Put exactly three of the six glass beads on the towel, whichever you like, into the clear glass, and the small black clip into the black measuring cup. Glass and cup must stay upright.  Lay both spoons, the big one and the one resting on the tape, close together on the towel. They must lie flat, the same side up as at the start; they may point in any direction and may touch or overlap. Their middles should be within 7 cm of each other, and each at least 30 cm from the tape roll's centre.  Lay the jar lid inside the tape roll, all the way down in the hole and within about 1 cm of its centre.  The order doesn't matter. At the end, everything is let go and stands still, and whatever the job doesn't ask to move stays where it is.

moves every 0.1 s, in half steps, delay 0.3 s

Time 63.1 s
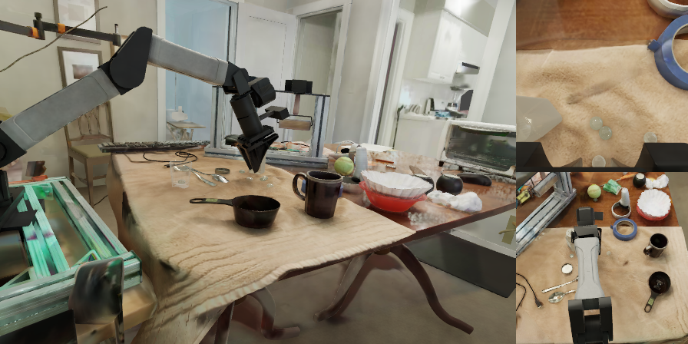C514 R500550450542589519541500409032

R491506494
R491508494
R494508494
R498506497
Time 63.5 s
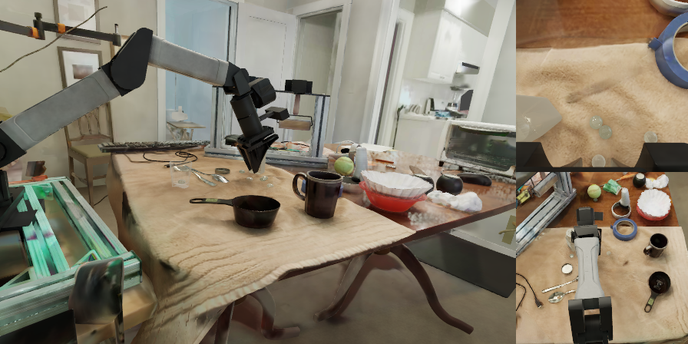C514 R500550450542589519541500409033

hold
hold
R504496500
R504496500
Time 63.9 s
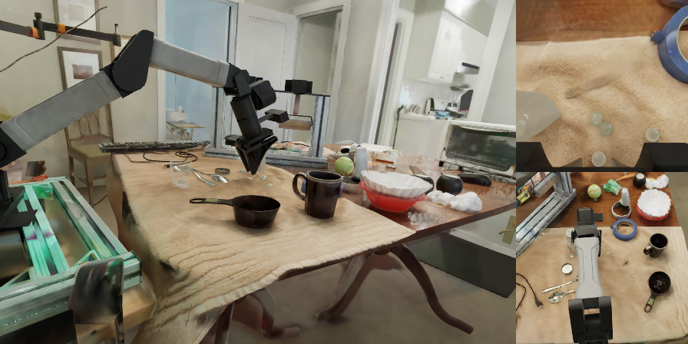C514 R499551449539590518541500409032

R504496500
R502500499
hold
R501508497
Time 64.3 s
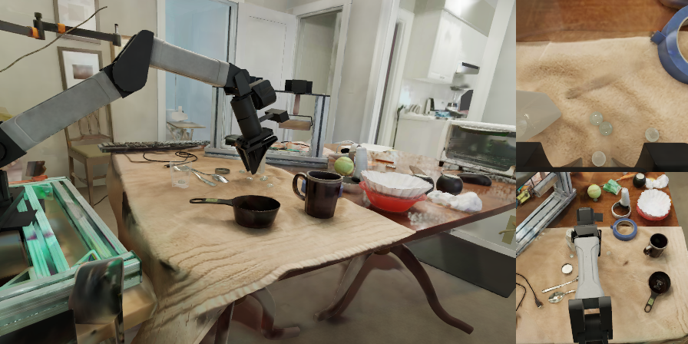C514 R499551450539590518541500409032

R500516496
R500516496
R500520496498500501500
R505514497
R506512498500500500500
R506518498
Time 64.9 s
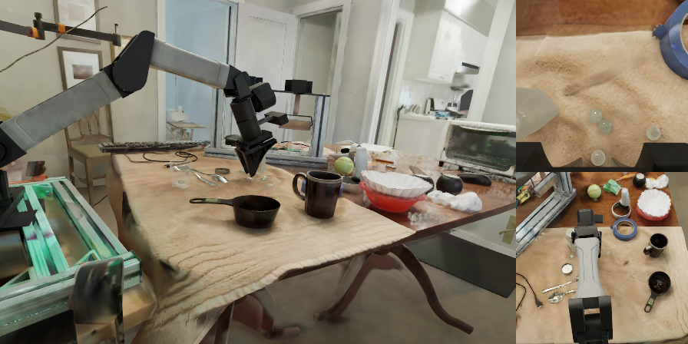C514 R498553449538591517541500409032

R506520498
R504516500
R506512501500500500500
R506510501
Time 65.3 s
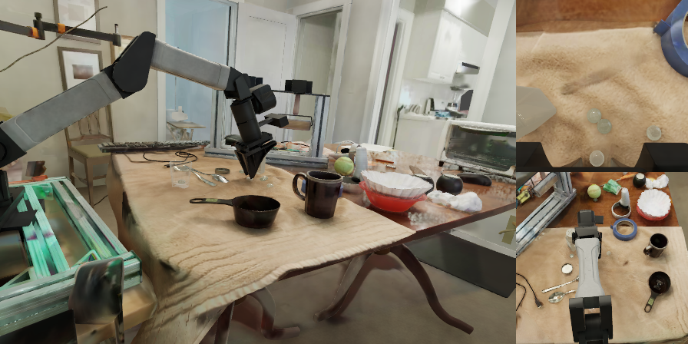C514 R498555448537592516541500409032

R506510501
R503504501
R503500501
R503500501
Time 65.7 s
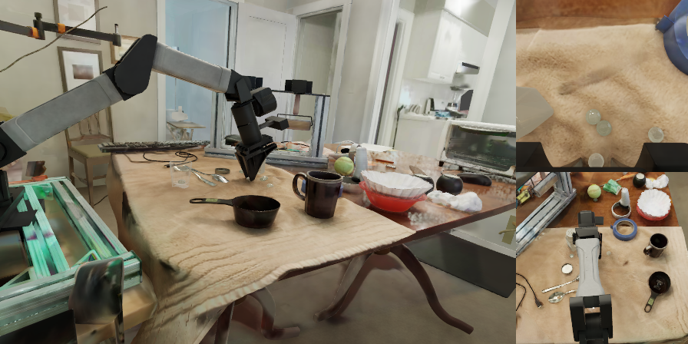C514 R498556448536592516541499409032

R503500501
R503500501
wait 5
R500500500502500499476
R500500500502500499476
R497500499500500500489
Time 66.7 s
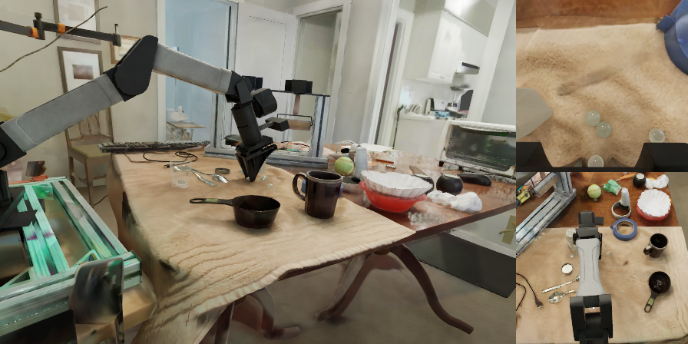C514 R498556448537592516541500409032

R498500497498500501495
R498500497498500501495
R498500497498500501495
R498500497498500501504
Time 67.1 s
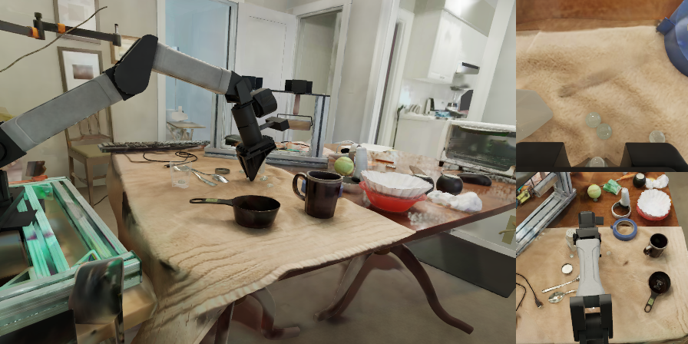C514 R499556449537591517541500409014

hold
R500476500501500497500
R504452502505500492500
R507414503507500486500
R508378505513500480500
R496340498516500473500
R497354499514500474500
R492344495518500472500
R478378488514500477500
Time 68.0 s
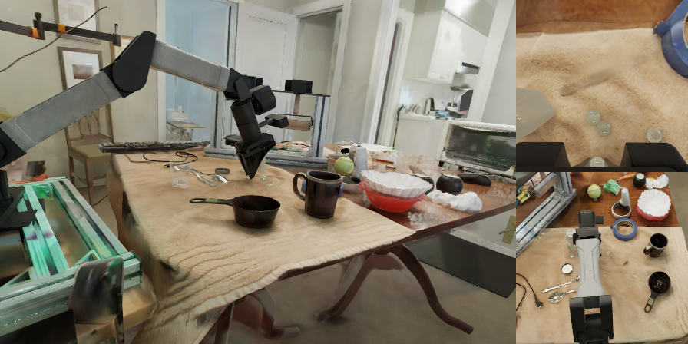C514 R498550448539590518541500409014

R452410474509498485500
R438434466505498490500
R437444464506498491500
R461450480507498488500
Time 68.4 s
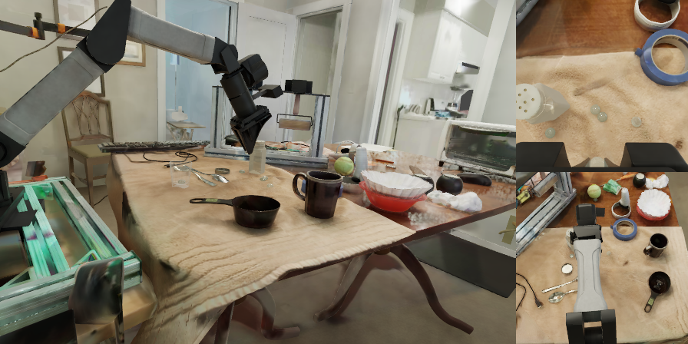C514 R493535445546586523542501409014

R459452481507498488500
R454454480507496488500
R449456476506496491500
R443454475506496491500
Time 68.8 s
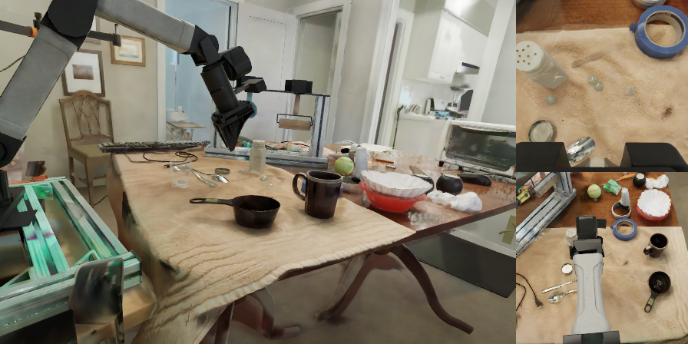C514 R483533439546586522542501409014

R442454473506496491500
R436460470506496494500
R433470469502496496500
R437480472503496498500
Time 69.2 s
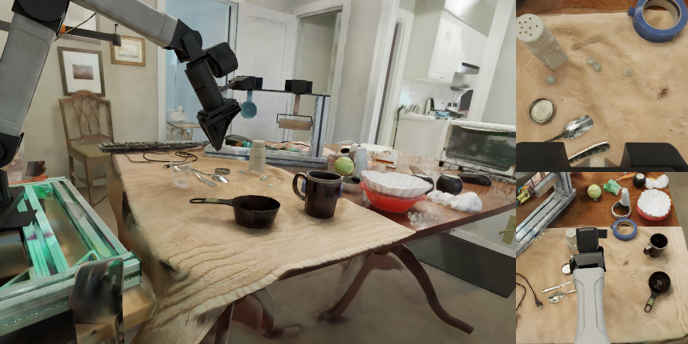C514 R473533432544587522543501410014

R442486476502496499500
R458484486
R475490495502496499500
R483498499501496502500
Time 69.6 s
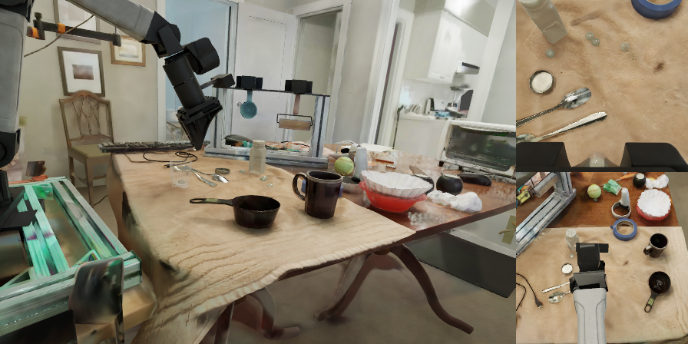C514 R462533426542588521544501410014

R484502501499498503500
R486506500498498504500
R486506500
R486508500498498504500
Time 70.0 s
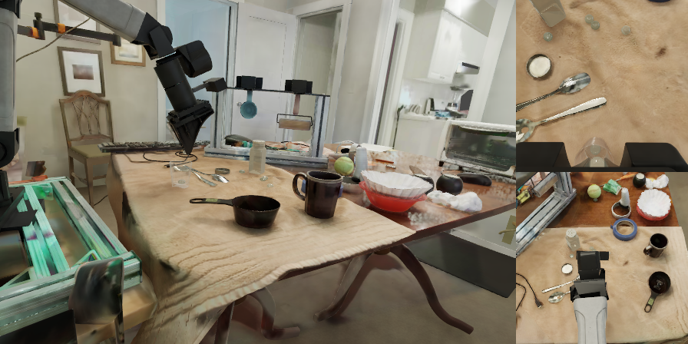C514 R458535424539590520544501410014

R488506500
R492504503498498504500
R494510502
R494512502496498505500
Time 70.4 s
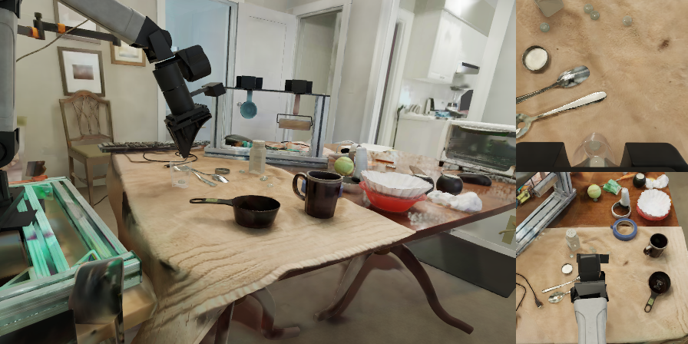C514 R457537423538591519544501410014

R494512502496498505500
R495508503
R495504503
R495502503
R495500503
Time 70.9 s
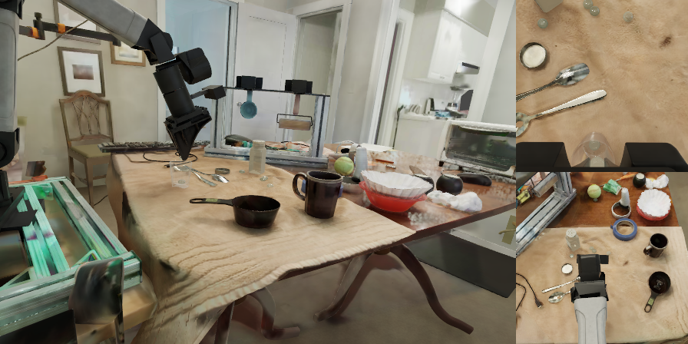C514 R457539423536591518545500411014

R497500502
hold
hold
hold
hold
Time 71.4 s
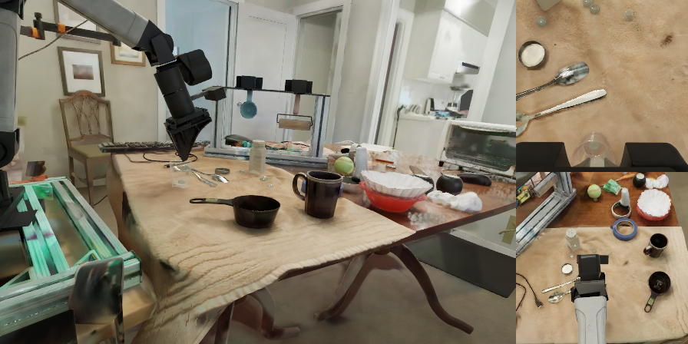C514 R457539423536592518545500411014

hold
R501496502
R501496502
R502496503
R502496503
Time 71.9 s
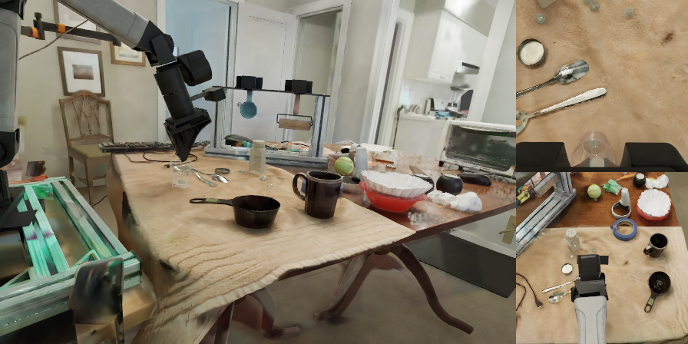C514 R456539423535592518545500411014

R501496502
hold
hold
hold
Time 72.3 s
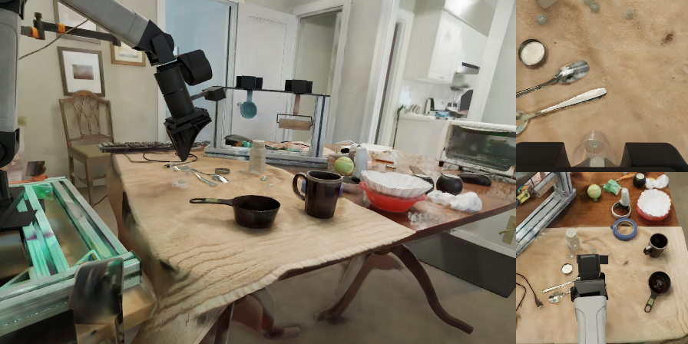C514 R456539423535592518545500411014

R499500503
R500500507
R500500507
R500500504
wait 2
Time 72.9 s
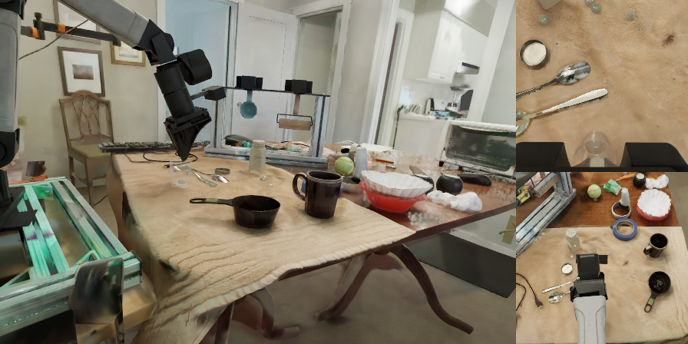C514 R456539424535592518546500411014

hold
R500508500499502503500
R500512500
R499520498497502507500
R497524499497502507500
R497526499495502508500
R497526499495502508500
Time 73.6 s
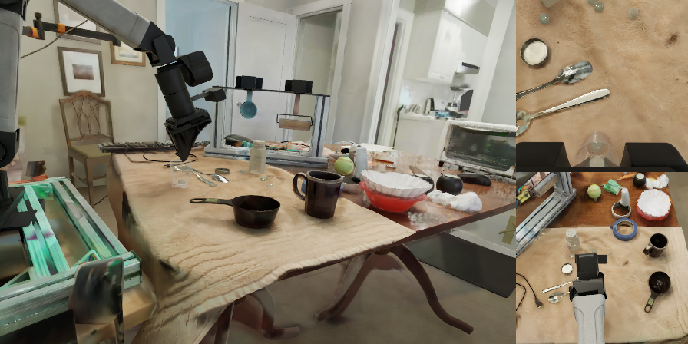C514 R456540424534592518546500411014

R497520499497502507500
R497516499
R499508498
R500506500
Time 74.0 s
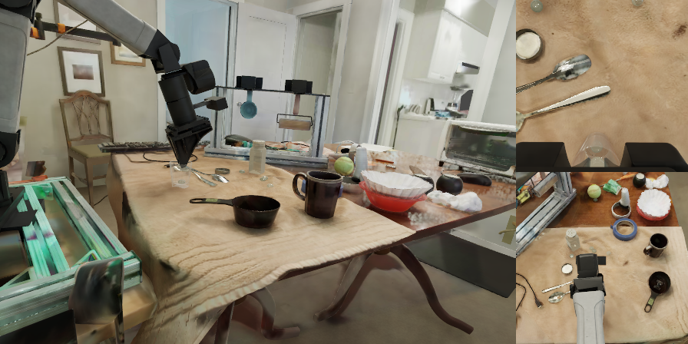C514 R456545424530594515546500411014

R500506500499502503500
R500506500
R500504500501502502514
R500500500500502500510
R501482502504502495506
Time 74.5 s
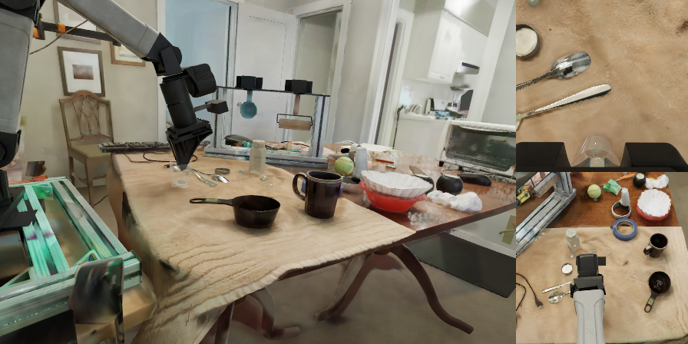C514 R456546424529595514546499411014

R503464501508502490500
R504440502511502484500
R505418504516502478500
R527404504517504475500
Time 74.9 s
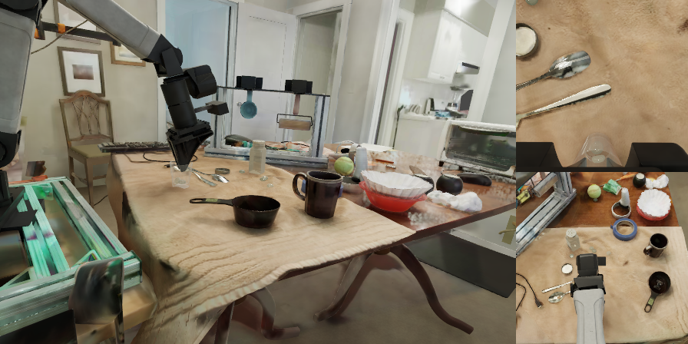C514 R456546424529595514546499411023

R546404501515504476500
R570426505511504481500
R583444506507504486500
R576470504503504491500
